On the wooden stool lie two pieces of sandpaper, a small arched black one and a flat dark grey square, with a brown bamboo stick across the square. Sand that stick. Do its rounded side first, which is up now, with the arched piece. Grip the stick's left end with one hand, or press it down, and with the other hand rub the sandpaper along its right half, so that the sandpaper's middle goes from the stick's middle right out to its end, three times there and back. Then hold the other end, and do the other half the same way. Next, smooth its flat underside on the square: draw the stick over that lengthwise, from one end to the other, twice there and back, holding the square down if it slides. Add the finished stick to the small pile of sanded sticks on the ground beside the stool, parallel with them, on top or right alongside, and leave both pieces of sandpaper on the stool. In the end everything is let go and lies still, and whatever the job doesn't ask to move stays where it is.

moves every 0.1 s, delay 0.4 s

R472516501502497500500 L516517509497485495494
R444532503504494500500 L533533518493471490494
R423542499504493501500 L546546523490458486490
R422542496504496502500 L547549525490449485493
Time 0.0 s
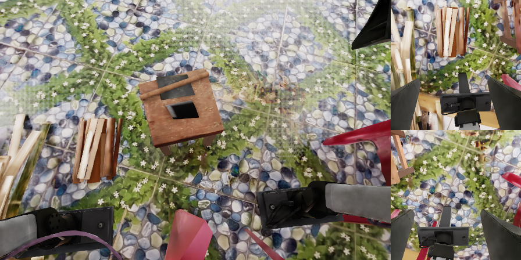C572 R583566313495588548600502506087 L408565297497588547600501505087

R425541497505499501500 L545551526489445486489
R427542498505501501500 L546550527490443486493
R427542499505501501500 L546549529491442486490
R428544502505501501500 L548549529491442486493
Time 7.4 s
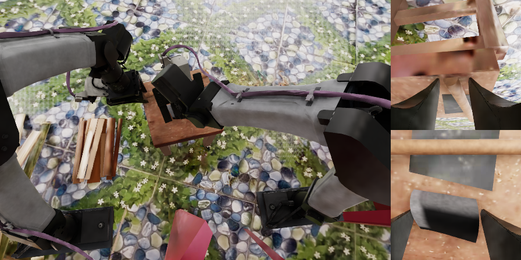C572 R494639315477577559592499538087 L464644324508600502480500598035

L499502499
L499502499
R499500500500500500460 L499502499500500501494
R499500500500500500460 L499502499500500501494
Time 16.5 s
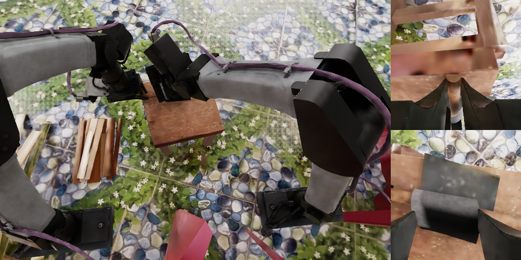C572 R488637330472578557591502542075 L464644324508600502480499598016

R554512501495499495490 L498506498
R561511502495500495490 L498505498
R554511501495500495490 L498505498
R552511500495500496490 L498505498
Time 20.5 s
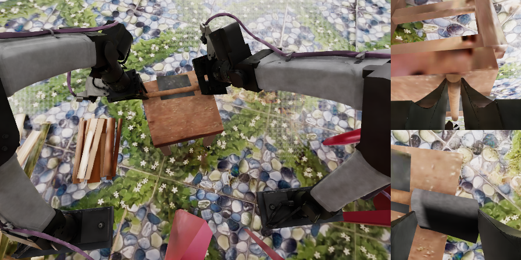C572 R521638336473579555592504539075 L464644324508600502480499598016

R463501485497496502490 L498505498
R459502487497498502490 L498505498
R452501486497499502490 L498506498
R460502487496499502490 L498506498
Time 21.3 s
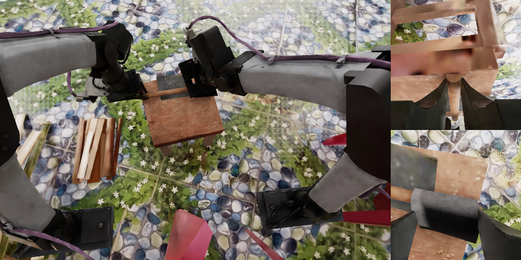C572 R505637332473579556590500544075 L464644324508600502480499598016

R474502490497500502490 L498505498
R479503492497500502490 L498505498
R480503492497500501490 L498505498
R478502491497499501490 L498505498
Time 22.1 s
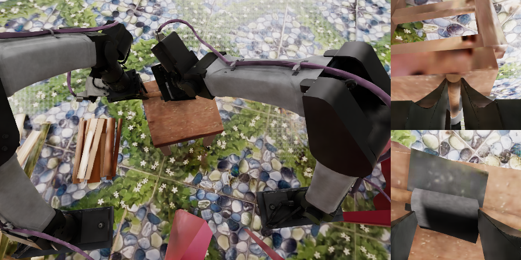C572 R489637330474579556591499542075 L464644324508600502480499598016

R484503491496498501490 L498505498
R484504491496498501490 L498505498
R487504492497498502490 L498505498
R490504492497498502490 L498505498
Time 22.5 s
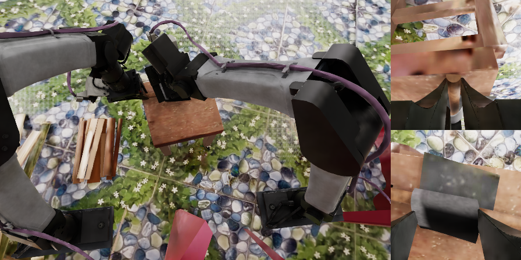C572 R486637329475579556591499542075 L464644324509600502480499598016

R492504492497498501490 L498505498
R492504492497498501490 L498505498
R500500500500500500490 L498505498
L498506498
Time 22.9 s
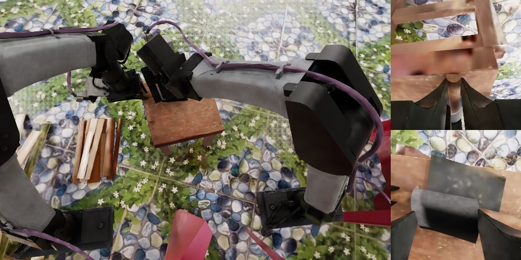C572 R484637329475579556591499542075 L464644324509600502480499598016

L498506498
L498505498
L498505498
L498506498
L498505498
L498505498
L498505498
L498505498
L498505498
L498505498
R513471505500500502490 L498503498
R527442511501500503490 L498501498
R549426517502499504490 L498500498
R563415529506500507490 L498499498
R587432530507499505490 L498484499
R604458525505498502490 L498469499
R614479520503496499490 L500458501500502500490
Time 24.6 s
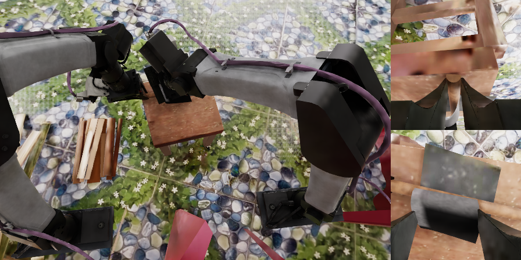C572 R494628330475581553591501541075 L464644324509600502480499598016

R614483520504494498490 L505448510504504498490
R571481513505492499490 L514451510508525497490
R529478506507491500490 L521458504509547495490
R500481500506491501490 L526468496508563495490
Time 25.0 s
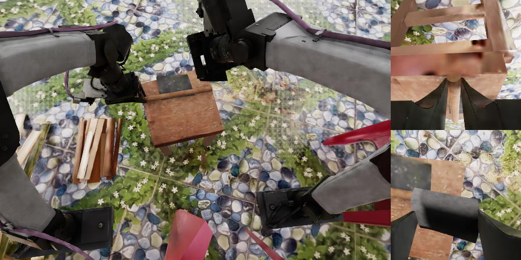C572 R524618337477580555593502536075 L463642319506600493480508598016

R497483498505493502490 L527478491506571495490
R498482500505496502490 L526486486504574496490
R499482500505497501490 L524488485504576496490
R500482501505498501490 L524486487505576495490
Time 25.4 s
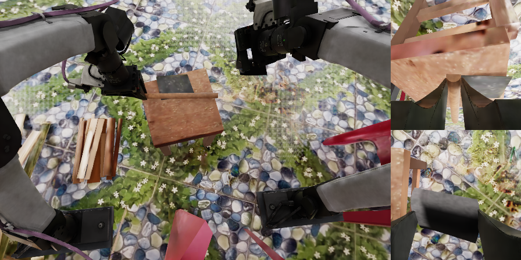C572 R543618341477580555592500538075 L468632319505600494512506599016

R501482501505498501490 L522485489505576495490
R501481501505498501490 L521486490504576496490
R501482501505499501490 L520488490504576496490
R501482501505499501490 L520490491504576496490
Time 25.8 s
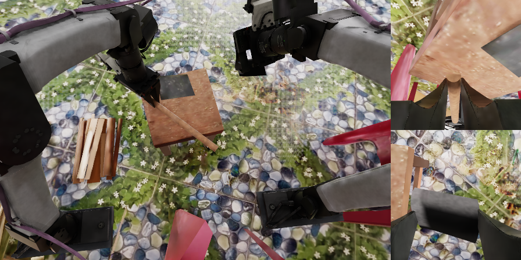C572 R543618341476580554591501540075 L477632311502599488576506565016

R501482501505499501490 L519490491504576496490
R501482501505499501490 L519490492503575496490
R501482501505499501490 L519491493503575496490
R501482501505499501490 L520492494503575496490
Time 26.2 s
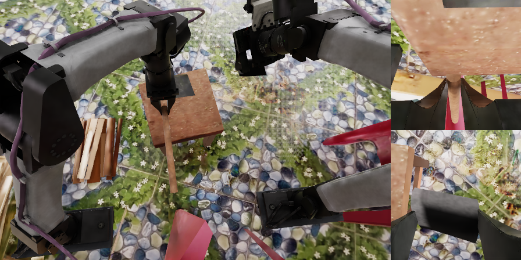C572 R543618341475580554591501541075 L486632303495599488599503485016

R501484501505499501490 L521492495502575496490
R501489501503499501490 L521493494502575496490
R501496500 L521494493501575497490
L519495492501574497490
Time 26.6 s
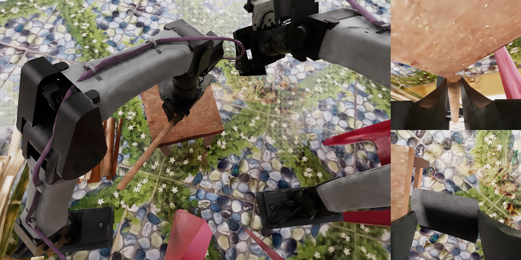C572 R543615341475579556591500541075 L493633296491599492562500422016

L521492494502573496490
L517498498503557495490
L515502503503542494490
L510500507503525494490
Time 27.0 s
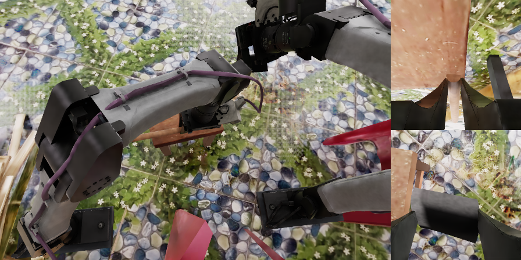C572 R542613341474578557591500542075 L499638290488599496502496400016

L506500508503515495490
L506500508502508496490
L505499507501506496490
L505499506501504496490
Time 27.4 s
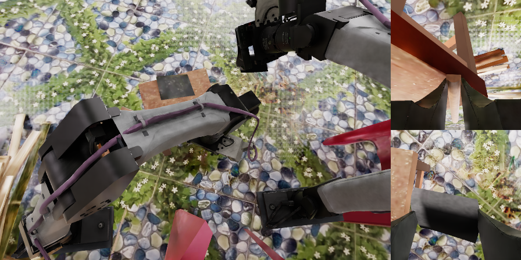C572 R542613341474578557591500542075 L502643288488599501456496411016

L505499506501504496490
L505499506501503496490
L505499506500503496490
L505499506500503496490
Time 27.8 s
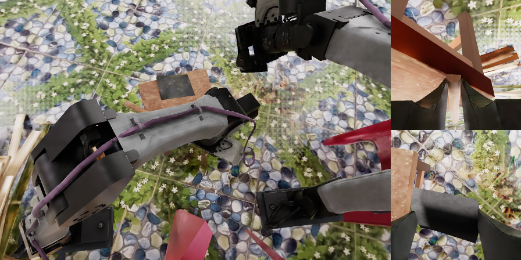C572 R542613341473578557591500542075 L502644288489599503451497413016

L505499506500503496490
L506496505500503496520
L506493505500503496520
L506492505500503496517
L504491505500502497500
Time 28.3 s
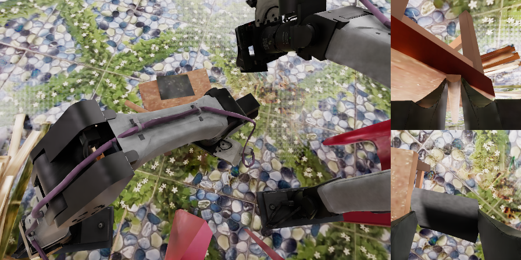C572 R542613341473578557591500542075 L502644288489599503451497413016

L500472507500495497507
L496453509500489497507
L493449516503472494500
L490453523506455491500
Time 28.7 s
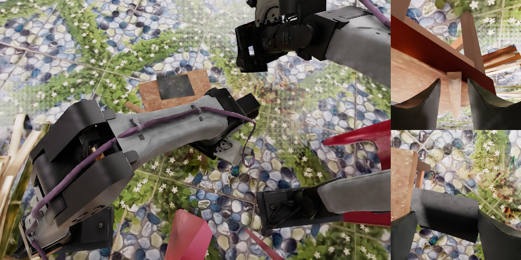C572 R542613341473578557591500542075 L502644288490599503450498413034

L480461526506441490500
L476465525507434490500
L476468522507431491500
L477466521507430491500
